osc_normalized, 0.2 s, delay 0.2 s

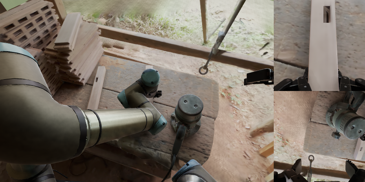R 369 -368 418, 47 -1 -88, 3 100 1, 87. L 535 -45 43, 31 -5 -95, 3 -100 6, 51. Camera 75 -2 761, 57 4 -82, 7 -100 0

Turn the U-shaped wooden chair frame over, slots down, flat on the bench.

[0.046, 0.065, -0.001, 0.115, 0.067, 0.096, -1.00, -0.002, 0.062, 0.307, -0.226, -0.010, 0.004, 0.76]
